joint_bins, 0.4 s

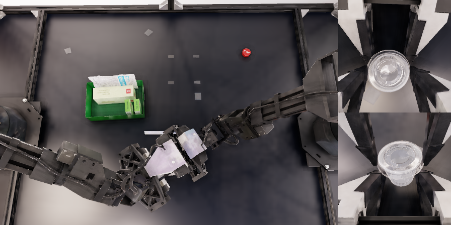R joints -1 32 37 -39 -51 14, -96 27 18, -49 80 -35, 85 52 1, 32. L joints -22 19 16 22 46 -68, -103 35 42, 19 -28 -94, -85 -53 -1, 45. Camera -131 -4 693, 27 1 -96, 0 -100 -1

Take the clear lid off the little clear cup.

127 127 127 127 128 129 101 121 115 130 126 142 127 174
